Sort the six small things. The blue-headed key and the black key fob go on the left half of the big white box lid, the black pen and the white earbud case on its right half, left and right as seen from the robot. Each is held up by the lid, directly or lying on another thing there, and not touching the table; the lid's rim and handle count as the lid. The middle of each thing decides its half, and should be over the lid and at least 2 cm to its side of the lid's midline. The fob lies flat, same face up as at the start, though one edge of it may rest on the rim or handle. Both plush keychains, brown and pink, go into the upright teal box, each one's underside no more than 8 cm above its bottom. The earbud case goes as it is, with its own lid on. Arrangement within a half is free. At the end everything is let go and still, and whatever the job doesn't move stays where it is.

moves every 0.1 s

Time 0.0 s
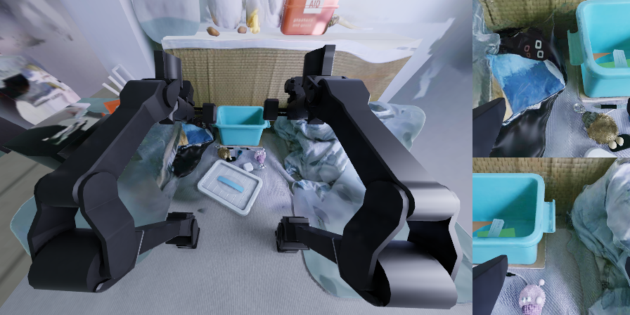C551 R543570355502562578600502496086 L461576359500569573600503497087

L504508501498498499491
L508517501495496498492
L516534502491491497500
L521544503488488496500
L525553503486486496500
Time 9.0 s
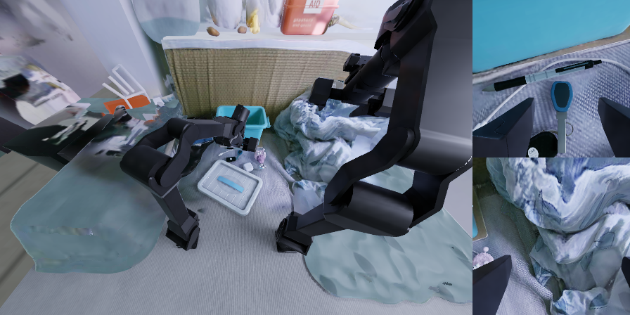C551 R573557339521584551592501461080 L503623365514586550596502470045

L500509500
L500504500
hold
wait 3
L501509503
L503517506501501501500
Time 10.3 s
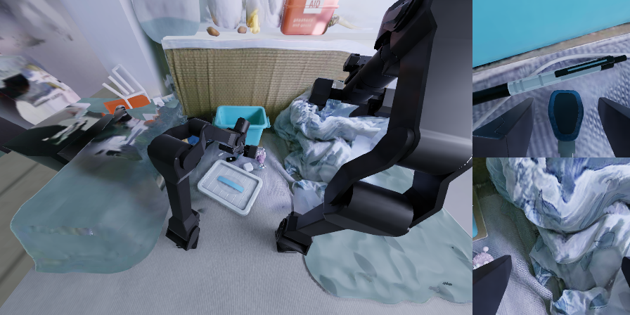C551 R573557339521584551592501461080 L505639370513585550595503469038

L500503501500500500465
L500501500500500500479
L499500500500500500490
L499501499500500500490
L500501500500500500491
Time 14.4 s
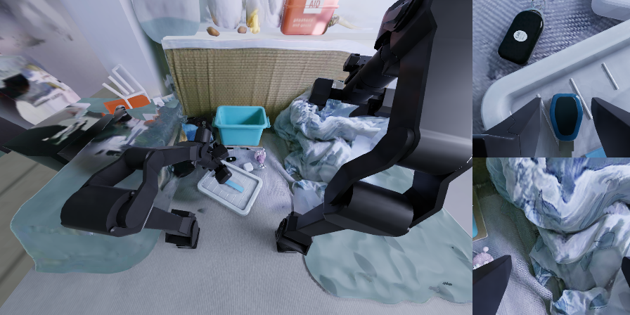C551 R573557339521584551592501461080 L486633341540586530556503417035

L512469516500519507500
L516476523500520507506
L516488525499518507506
L513495519499513505500
L508496513500509504500
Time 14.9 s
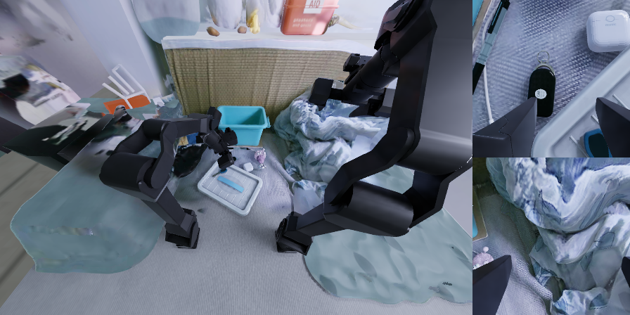C551 R573557339521584551592501461080 L492625351538591518529507404042

L503499506500504502500
L500500502
hold
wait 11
L503510504
L505519509500499500500
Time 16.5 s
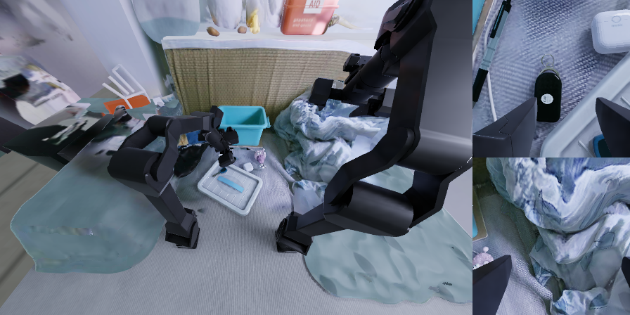C551 R573557339521584551592501461080 L493627353538591517526507404042

L507528513
L509532514
L508526511
L505519508
L503509504500499500473
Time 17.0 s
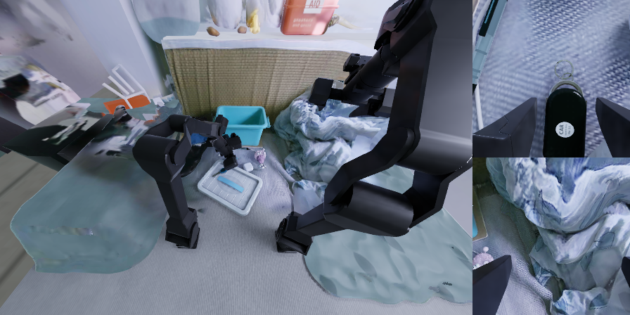C551 R573557339521584551592501461080 L496639358537591517527507404034

L501503502500499500473
L501501500500500500487
L501500499500500500491
L500500499500500500491
L501500500500500500491
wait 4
L504492500500502500490
L509484499500505500490
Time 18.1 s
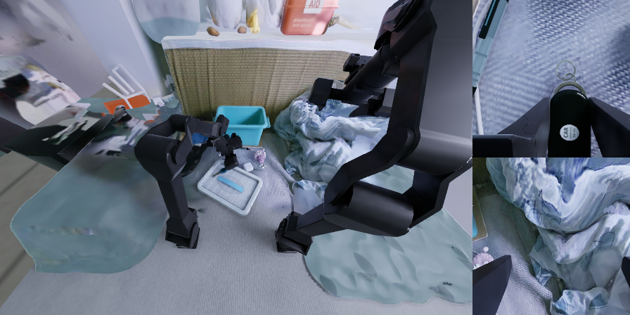C551 R573557339521584551592501461080 L498638358537591517526507404023

L507478490500511500490
L502477481501515500490
L484487463500522501490
L469497449500526502490
L460502442500527502490
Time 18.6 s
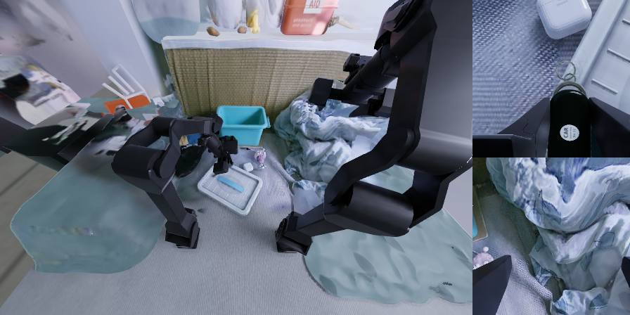C551 R573557339521584551592501461080 L491631342540592504493507401023

L461502441499528503490
L467501451500524501490
L472500459500521499490
L480500471500514498490
L487500480500510499490
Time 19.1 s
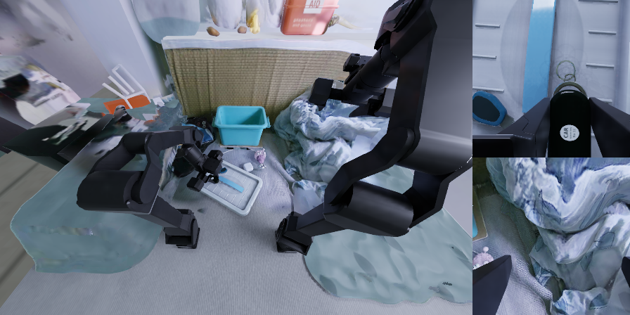C551 R573557339521584551592501461080 L478631321539591490459508409023

L494500491500504499490
L498499498
hold
hold
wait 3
L500507500
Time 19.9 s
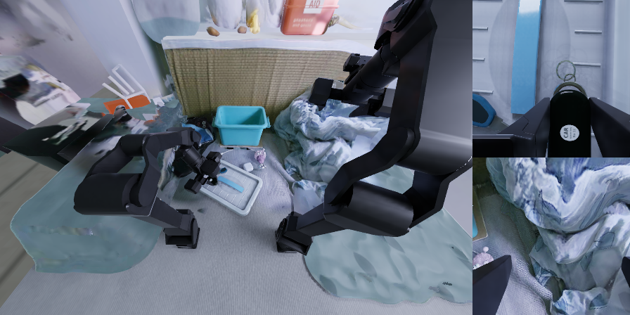C551 R573557339521584551592501461080 L477631320540591489457508410023

L500514500
L500517500
L499516500499500501490
L500510500499500501517
L500503500500501500517
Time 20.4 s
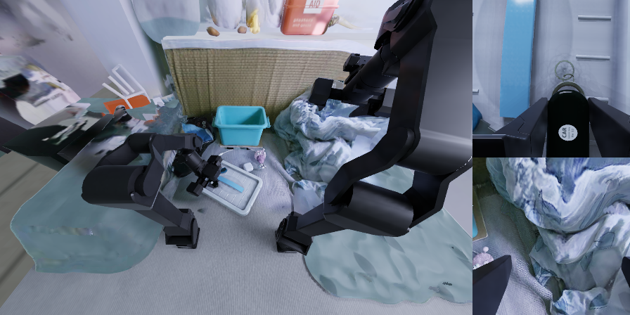C551 R573557339521584551592501461080 L477638320539591489457508410035

L500500499500501500512
hold
hold
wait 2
R494508503500499500496 L498488500500494500500
R488517506499497501500 L496477500500488501500
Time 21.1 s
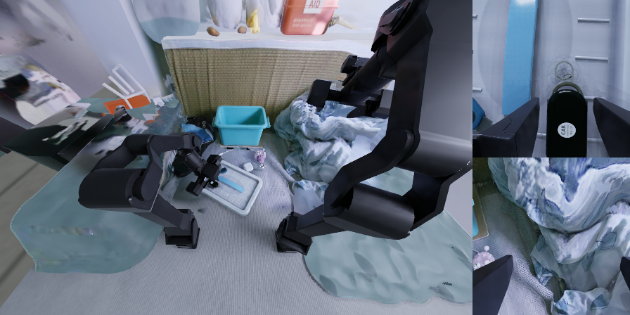C551 R571559340520584551593501462076 L476635320539592491460508408038

R479530509497494501500 L486461509500474502500
R474538511496493501500 L477451516501463502500
R468546514495492501500 L470447522502456500540
R466549515495492501500 L468448523501455499540
R464550516496492501500 L468448523501456497527
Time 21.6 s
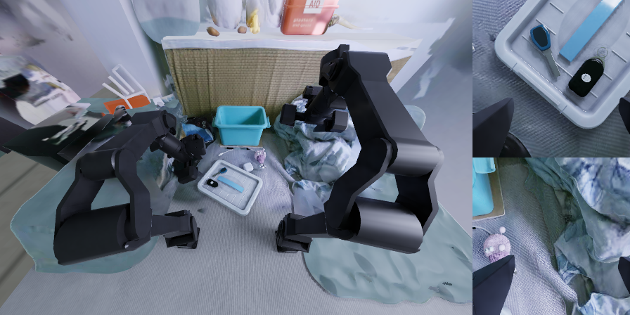C551 R557580346512588546597500475076 L463611328536592517526508404078

R464550516496492501500 L469449523502457496505
R464550516495491501500 L473455520502463496500
R464550515495491501500 L477461517502468495500
R465548515496492501500 L483473512502478497500
R467546515496492501500 L488482508501485498500
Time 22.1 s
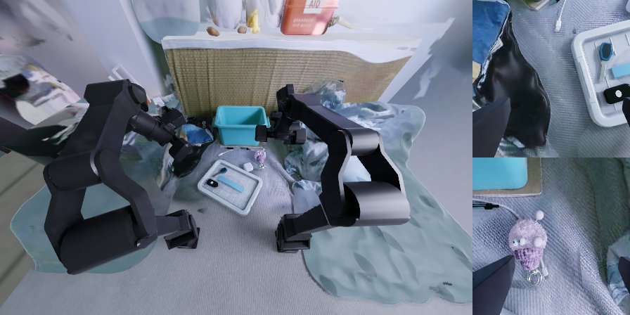C551 R539605353504591541599500490076 L451592336526589537573507432080

R473538512496493501500 L495491504500492499500
R478530509497495500500 L498497501
R484523507498497500500
R487519506499497500500
R494511503
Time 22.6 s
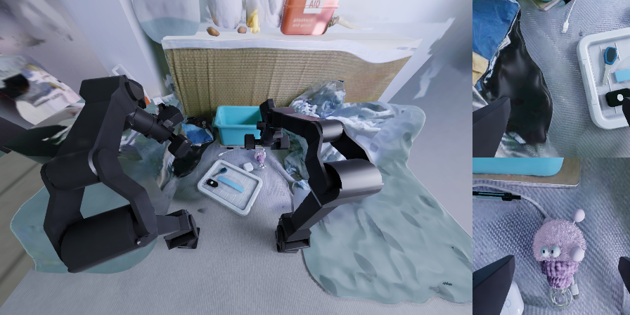C551 R530618356501593537600500498076 L450590337525589538577506436080

R498503501
hold
hold
R499510501
R499518503499501501500
R499528505
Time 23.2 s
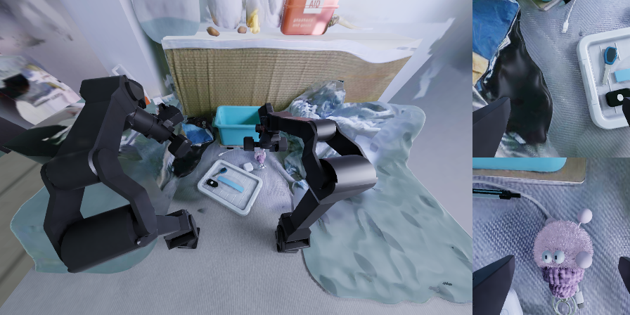C551 R529623357501593536600500498076 L450590337525589538577506436080

R500533506
R500528505
R500519504
R500509502500500500460
R500504500500500500460
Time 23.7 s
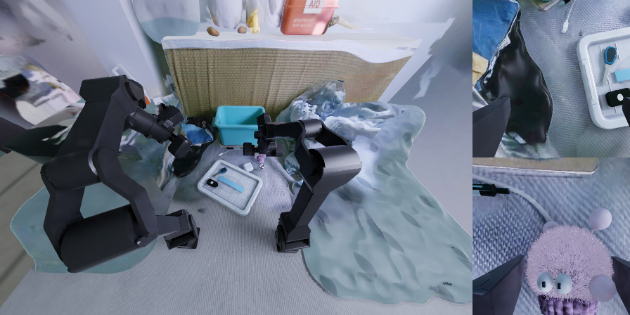C551 R529633359500593536600501497051 L450590337525589538577506436080

R500501500500500500462
R500500500500500500484
R500500500500500500491
R500500500500500500492
R500489497500500500492
R500479493501500501490
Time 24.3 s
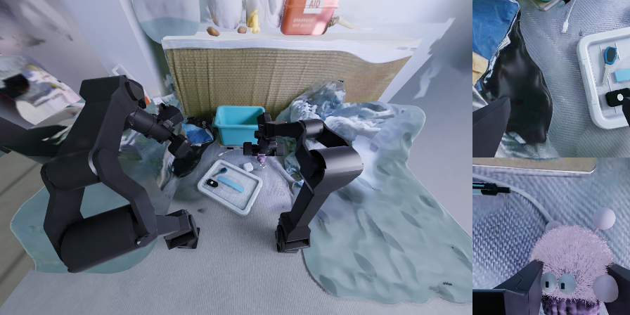C551 R529631358500593536600501497032 L450590337525589538577506436080

R498459491502500502490
R497446491503501502490
R493437505504501503490
R490436517504501503490
R488436527504501504490
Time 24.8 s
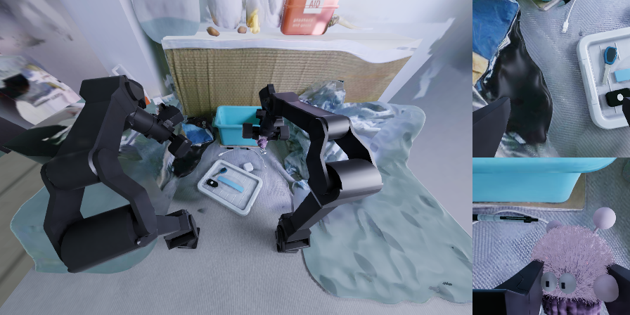C551 R526603362497591542600505496031 L450590337525589538577506436080

R486438530505502504490
R482444536506502504490
R478449542506502505490
R471476549507502506490
R467497553509503507490
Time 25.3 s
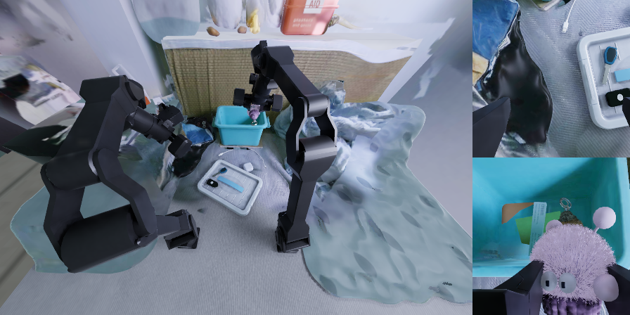C551 R515582383491585552599514494031 L450590337525589538577506436080

R469514547507502506490
R474517539506502505490
R482514526504502504490
R488510518503501502490
R494504508
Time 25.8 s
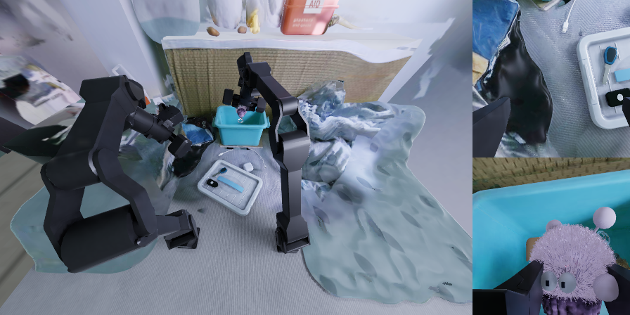C551 R504590397487580558597522492031 L450590337525589538577506436080

R499501503
hold
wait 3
R498508501499498501490
R495517503497496502490
R489535505494492504490
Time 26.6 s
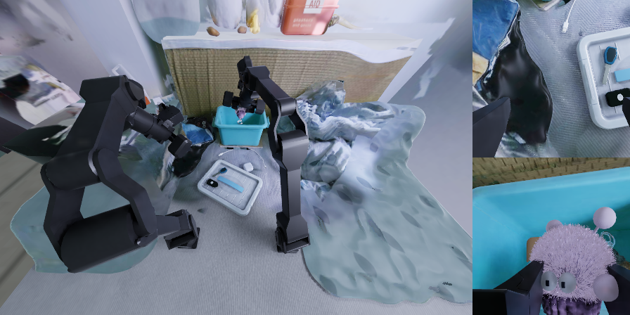C551 R503594398483581556597523495031 L450590337525589538577506436080

R486547507493488505490
R483551507491487506490
R481549507490488507490
R483541505491491506490
R484535504492492506490
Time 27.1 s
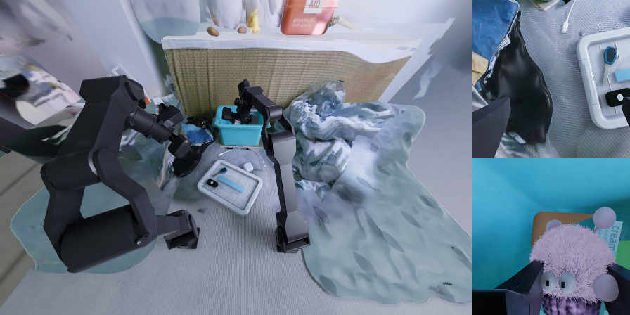C551 R496617401466586538594534508031 L450590337525589538577506436080

R488525503495494504490
R492518502496495503490
R497509501498498502528
R498503500500499501528
R499501500500500500519
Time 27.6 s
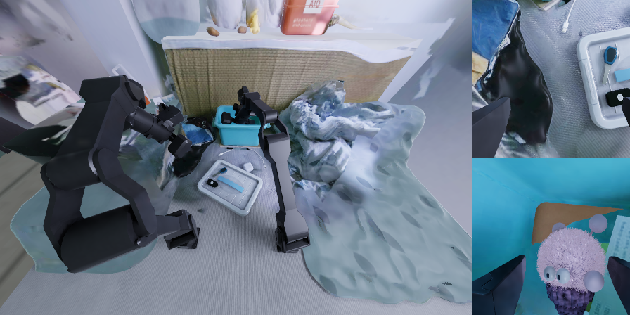C551 R494624402461586533592538511060 L450590337525589538577506436080

hold
hold
hold
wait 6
R504490498502502498500
R508478497505505497500
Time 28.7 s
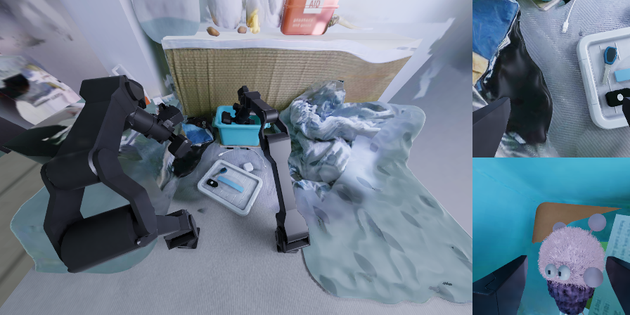C551 R495621401462586534593536510057 L450590337525589538577506436080

R513461493508508495500
R517449491510510493500
R520441486510511492500
R521437483510512492500
R521455464500519496500
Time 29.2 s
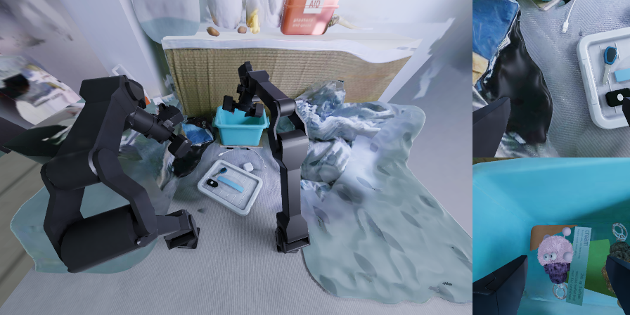C551 R503595395481583553597524497057 L450590337525589538577506436080

R521472447492524499500
R519495435483528504500
R517508432480530507500
R515525436477532508500
R513538441476534509500
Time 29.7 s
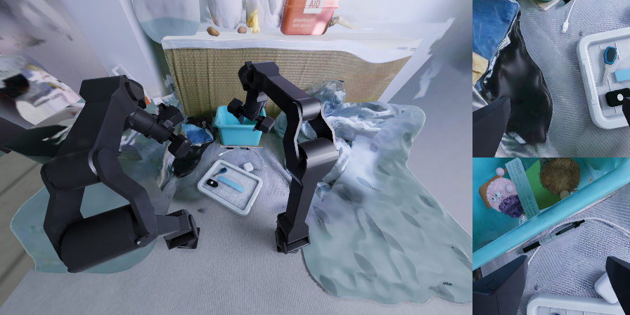C551 R511595366498595530579520442057 L450590337525589538577506436080

R511548450476534508500
R510554456477533508500
R507550465480528507500
R505542471484524507500
R503529480489516505500
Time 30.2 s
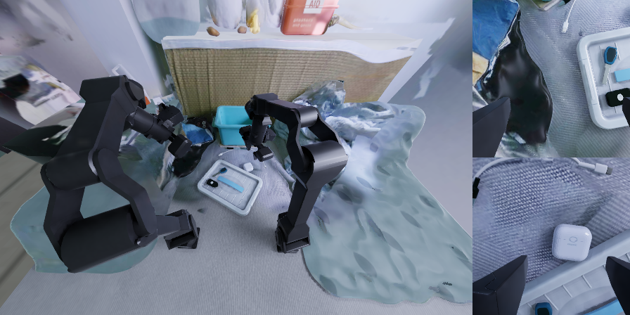C551 R516617348494600498539500408057 L450590337525589538577506436080

R503521486492511503500
R501509494496505501500
R500504498
hold
hold
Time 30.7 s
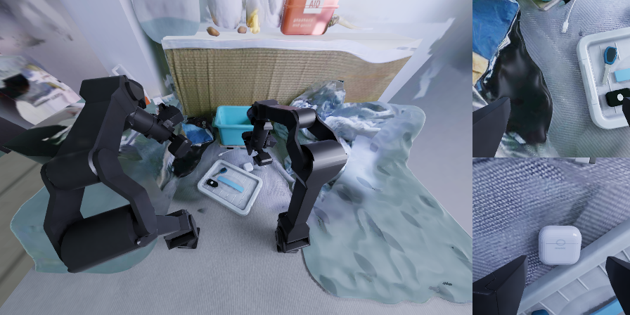C551 R517621346493600493533496406057 L450590337525589538577506436080

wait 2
R499500500501494501500
R499500499502488500500
R497500500504476500500
R497501501506467500500
R497502500506462500500
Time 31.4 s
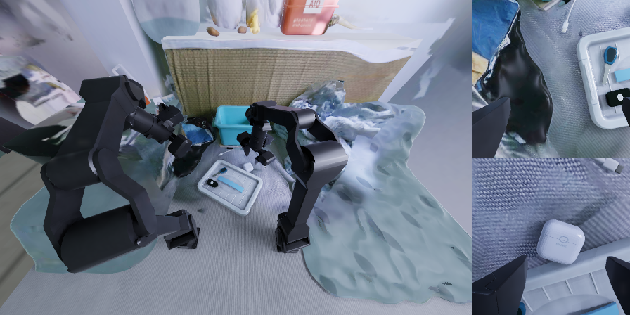C551 R515621345493600496564502424057 L450590337525589538577506436080

R497502500506461500500
R497502500506461500500
R496503500507461500500
R497503501507463501500
R497504500506464500500
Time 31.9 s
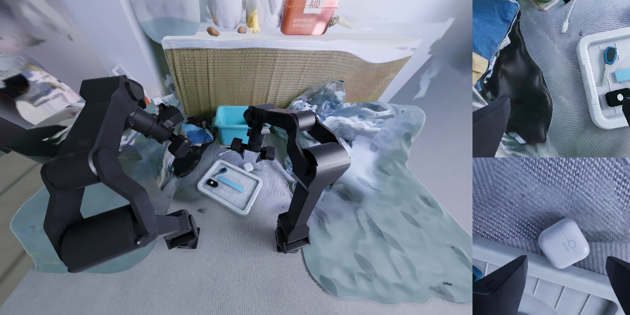C551 R514622344491600502598509480057 L450590337525589538577506436080

R497506500505465500500
R497508501505467500500
R497521501503480500500
R496532501502492500500
R497530500
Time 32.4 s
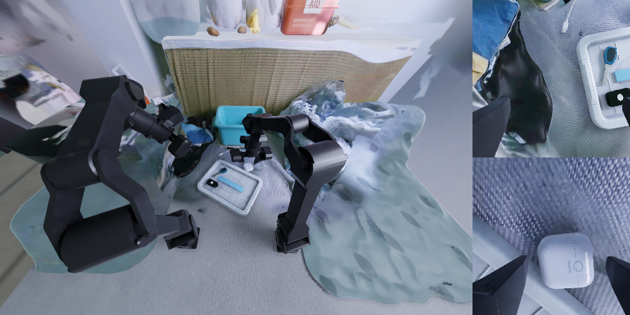C551 R513632344489599504598510517057 L450590337525589538577506436080

R498521501
R499510501500500500472
R500504500500500500472
R500500500500500500484
R500500499500500500488
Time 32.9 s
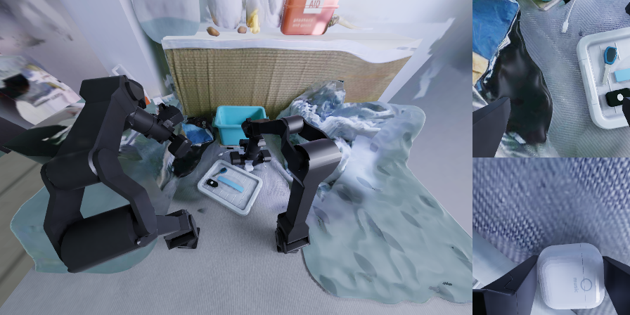C551 R513636344489599505598510517041 L450590337525589538577506436080

R500500500500500500488
R500500500500500500488
R504495506500502500490
R507490513500504500490
R508485516500508500490
R508482515500512501490
R494486487500522501490
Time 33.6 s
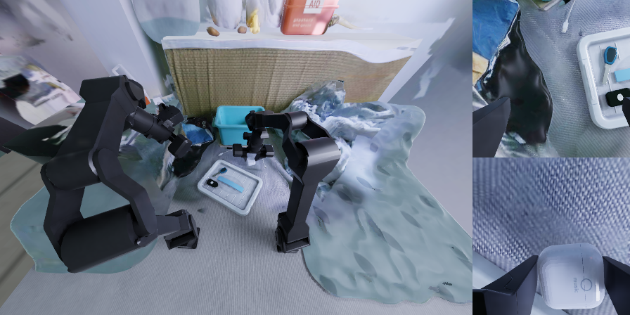C551 R515630349489599506599511503041 L450590337525589538577506436080

R481492459499530502490
R476495451499530502490
R480496458499526501490
R487497471500518501490
R491498480500513501490
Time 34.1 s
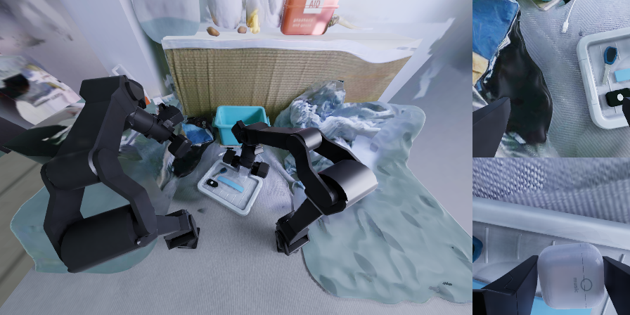C551 R506627330492599509591511461041 L450590337525589538577506436080

R497499492500506500490
R498500497
hold
hold
hold
R502507500
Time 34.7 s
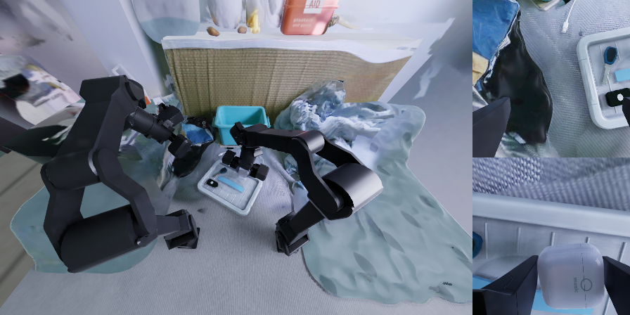C551 R505627329492599509590511458041 L450590337525589538577506436080

R502514500
R503517500
R502515500
R501508500500500500514
R500502500500500500513
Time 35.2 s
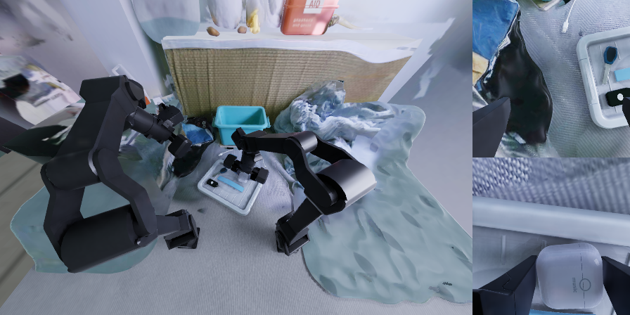C551 R506633329492599509590511458050 L450590337525589538577506436080

R499499501501500500510
hold
hold
hold
hold
R504491498502499500500
